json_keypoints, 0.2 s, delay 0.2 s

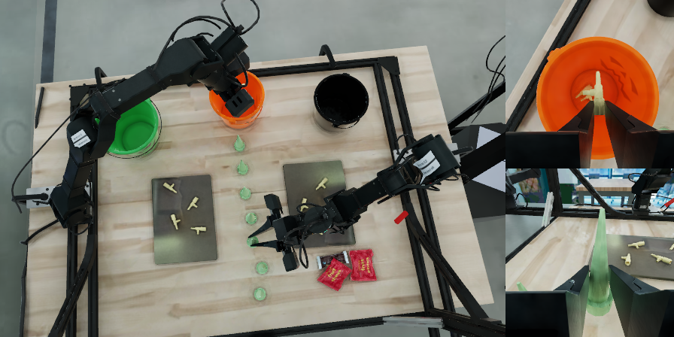R -132 -5 102, -16 95 -26, 99 16 -1, 17. L 254 6 164, 18 -32 -93, -87 -49 0, 9. Camera -194 -6 1035, 25 -2 -97, -11 -99 -1
{"right": {"points": [-113.2, -119.5, 133.5, -150.7, -8.3, 102.5, -114.3, -2.2, 102.2]}, "left": {"points": [232.8, 43.5, 275.3, 241.9, -1.5, 163.5, 267.0, 12.6, 163.6]}}

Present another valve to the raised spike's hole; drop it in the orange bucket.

{"right": {"points": [-113.2, -119.6, 133.3, -142.4, -7.0, 102.1, -122.7, -3.7, 102.0]}, "left": {"points": [235.6, 38.4, 261.1, 246.4, -1.9, 148.1, 263.8, 7.9, 148.1]}}
